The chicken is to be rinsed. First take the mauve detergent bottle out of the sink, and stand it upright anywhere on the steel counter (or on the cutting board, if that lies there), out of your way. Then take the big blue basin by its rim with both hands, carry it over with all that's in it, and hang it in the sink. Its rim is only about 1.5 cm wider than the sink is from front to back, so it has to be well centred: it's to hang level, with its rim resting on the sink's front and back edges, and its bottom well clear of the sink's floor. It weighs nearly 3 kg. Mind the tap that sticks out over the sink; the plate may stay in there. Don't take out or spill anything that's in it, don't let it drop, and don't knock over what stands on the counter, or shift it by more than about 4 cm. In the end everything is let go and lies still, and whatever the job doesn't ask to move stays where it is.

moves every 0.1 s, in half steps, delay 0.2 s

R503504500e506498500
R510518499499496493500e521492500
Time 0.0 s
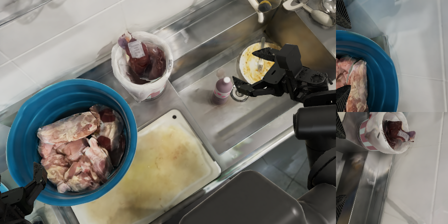C575 R553716349437556554564498577095e612709245 L399722275472560575594499535095e470712180

R526538498498492486500e544482501
R536556498497488479500e568470501
R550570495496488474500e586456503
R557578491496484471500e600440506
R568584489493482471500e606424512
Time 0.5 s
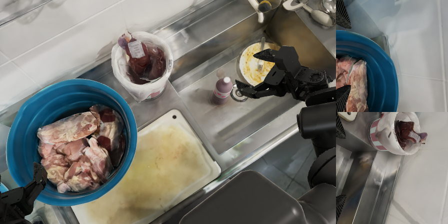C575 R557725348440563548557492582095e623703246 L399722275472560575594499535095e470712180

R574584487490480471500e608408524
R577578487491480473500e604394535
R574570487491482475500e593384546
R570564488487484480500e579378561
R558554496488486484500e561376577
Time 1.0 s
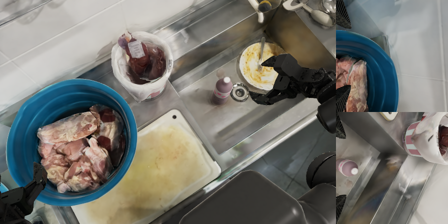C575 R570741346446576536542487590095e645685252 L399722275472560575594499535095e470712180

R546546507491490487500e541380590
R531542510489492491500e519390599
R513538518489496494500e499404606
R499538525490500495500e482420608
R483538526493502498500e468440605
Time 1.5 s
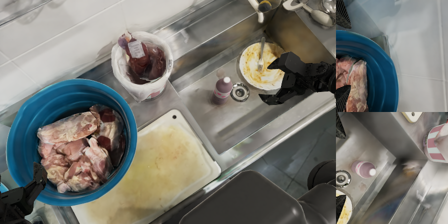C575 R579751348449582525534492594095e656657271 L399722275472560575594499535095e470712180

R472540526494506500500e458458597
R466544522493508501500e452474590
R461544519493508501500e448488580
R464544517496508501500e451500566
R467540508496506501500e459506550
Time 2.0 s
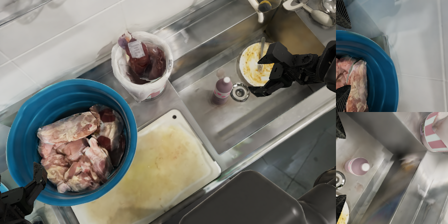C575 R572758357448582525541498591095e648645294 L399722275472560575594499535095e470712180

R477534502496504498500e470508535
R484518503e479504522
R491506502e490502509
hold
hold
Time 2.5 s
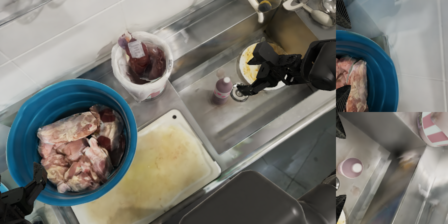C575 R565765359449582525545500590095e640646305 L399722275472560575594499535095e470712180

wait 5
R493520504501502501486
R488538508501502501486
R484572503497498497464
R478590506497498497470
R479586500497498497471
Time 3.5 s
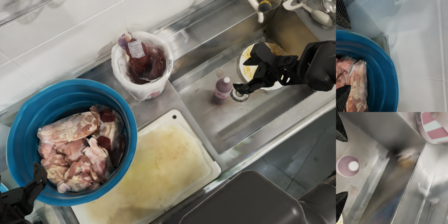C575 R563771362448581527546500589078e634649309 L399722275472560575594499535095e470712180

R487576495497498497484
R493556495499498499490
R495540494499498499495
R498522491497498500460
R497508494497498500460
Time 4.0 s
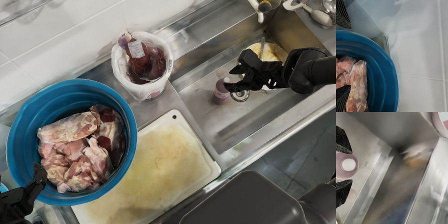C575 R559786364448581527546500589049e622656316 L399722275472560575594499535095e470712180

R500504497499500499461
R500502497500500500475
R500502497500500500475
R501502499500500500475
hold
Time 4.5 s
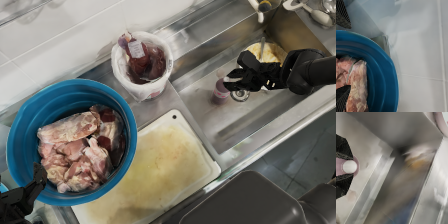C575 R559787363448582526545500589026e621658317 L399722275472560575594499535095e470712180

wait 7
R497482497
R493464495
R482424498
R470392506
R458368511504502504490
R451358515504502504490
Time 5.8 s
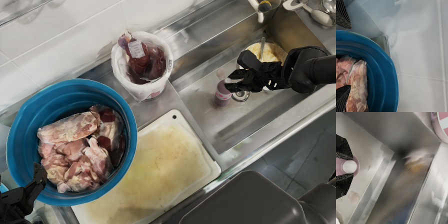C575 R558780360450583524545501590026e626652315 L399722275472560575594499535095e470712180

R438350521505500509490
R432348526505500509490
R431348528505502506490
R426348529505500506490
R422352533505498506490
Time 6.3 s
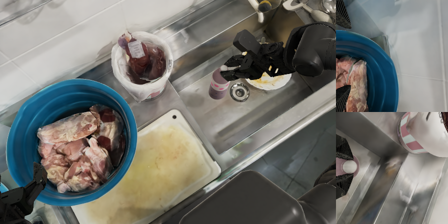C575 R549750360451584524545502589026e636642309 L399722275472560575594499535095e470712180

R422358539505500506490
R408380554507498505490
R403402572507498505490
R401438584
R401466587
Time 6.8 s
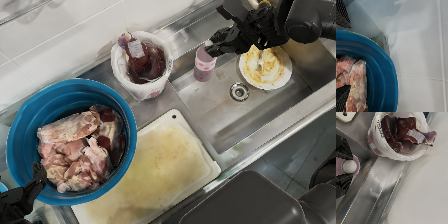C575 R529719370449583525546501589026e626634316 L399722275472560575594499535095e470712180

R407488585
R413498576
R442516550
R466530525
R490536507
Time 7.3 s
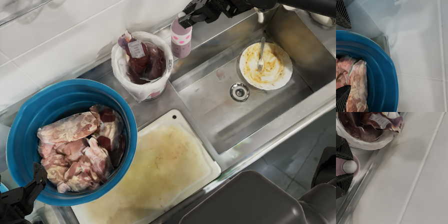C575 R511716388449582526545501589026e605630325 L399722275472560575594499535095e470712180

R494528503
R496518501
R494512503
R496504504
hold
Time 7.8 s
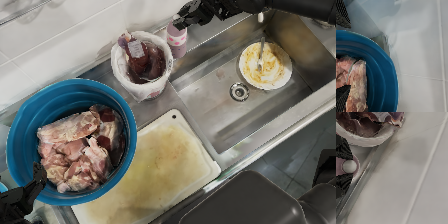C575 R508723390449582525545501589026e600633327 L399722275472560575594499535095e470712180

hold
hold
R501502499500500500533 L500498494507494502500
R501502499500500500533 L501496489513488502500
R512486495500500500530 L503494473525476501490
R519468491500500500514 L500490462535466503490
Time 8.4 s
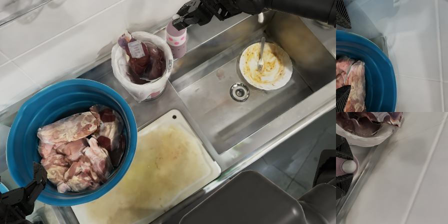C575 R508724390448582526545501589036e600633327 L399721274470557577593499537095e475713179

R521448470499504501500 L504498448538460495482e618492431
R518438446497508503500 L500502435537458493486
R492456410491514505500 L501508421534460480481e563460378
R469480388487518506500 L507526410529464466487e550458398
R458500368484516506500 L501532418512480457486
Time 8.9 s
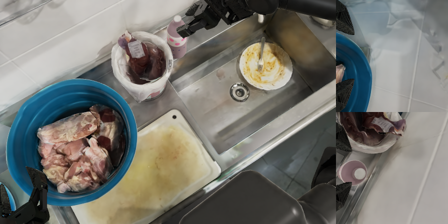C575 R512716381450583526550503587058e608630325 L399717266447531579578481560077e498713170

R460504369484518506500 L503536432501496448492
R461506368483518505500 L491518446494506449493e405510505
R458508368483518505500 L485512454491512451500e368502501
R453514370484518506500 L482518459487518453500
R446522368483518505500 L482518468488520454500
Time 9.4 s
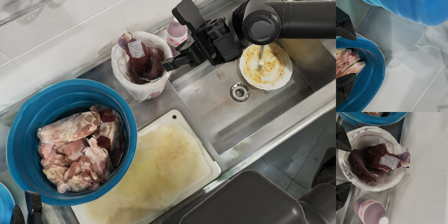C575 R502716350451583524564516575058e611632324 L404725251460549577556447563061e492709160

R435534378481518503500 L486514478491518460500e374436447
R425544387483516505500 L493520480489518464500e395416425
R429548410484512503500 L501530480488512475500
R439548426486510502500 L501522486491506484500
R457532458491508502500 L504510496496504493500e479464468
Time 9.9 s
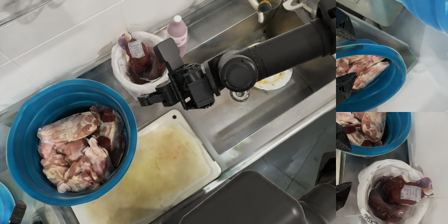C575 R487722324451584522576529558058e599639327 L402728245493564576545434560059e461699153

R473522470494504500500 L499506496e488464465
R488508489 L506508495
R493500495 L504506496
hold
hold
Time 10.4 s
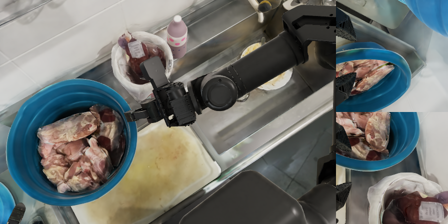C575 R479729316451585520578533553058e588645328 L402730244498566575543433561059e456692147

hold
R490512504 L501512513
R481524509 L500524527
R473540511500498500495 L501532543501500499494
R470550511500498500495 L500536548501500499494e488500511
R471552510500500500486 L502536550501500499486e487498509
R473550506499500499488 L504542540499502499489
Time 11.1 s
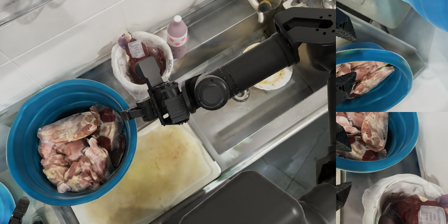C575 R474735318451585520578533553055e583648328 L402736251498566575543433560056e456694150

R480538505500498500488 L503530533501500499488
R486528502500498500493 L500518527501500499493
R494516500500500500460 L499508514501500499460
R499504499500500500460 L498502507500500500460
R500500497500500500468 L496500501500498500468
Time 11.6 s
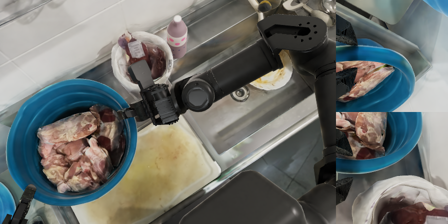C575 R469743320451585520578533553037e578651327 L402743258499567575543433560038e454695153

R506504503500500497482 L496502498499498501483
R506504503500500497482 L497502500500498500483
R506504503500500497482 L497502500500498500483
R506504503 L496502498
R506504503 L496502498
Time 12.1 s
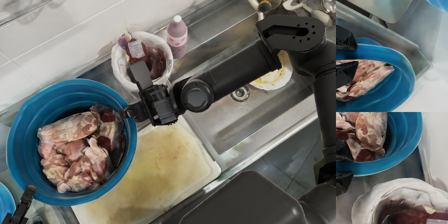C575 R468743319450585520578533553019e577652327 L403742258499566575543433560018e454695154

R506504503
R506504503
R506504503
R506504503
R506504503
R506504503
R504492502 L497490500
R506480500 L497478497
R506462500 L497460497
R501444501 L493442498
R497436500 L490434498504500504490
R496440498 L489436497504498504490
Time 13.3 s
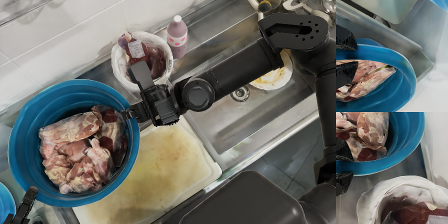C575 R471741318453586519579531553019e578650327 L405740257500568573542434562019e454694153

R491450505503500506490 L492448500506498503490
R485452511504500507490 L490452507508498503490
R482460513504502507490 L487460509507498505490
R484470512504502507490 L487470509506498503490
R484474512502500509490 L487472509506498503490
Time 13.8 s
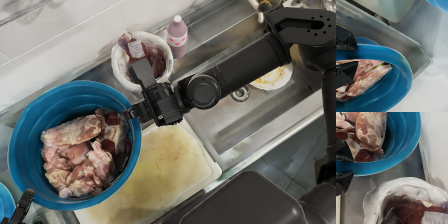C575 R473734316454587518579531553019e581647328 L406734255500569573543434562018e453692150

R482474513502500509490 L488474508507498502490
R484476512503500506490 L488474508507498502490
R484476512503500506490 L485476508506498503490
R484476512503502506490 L485474508506498503490
R482474513504502507490 L485474508506498503490
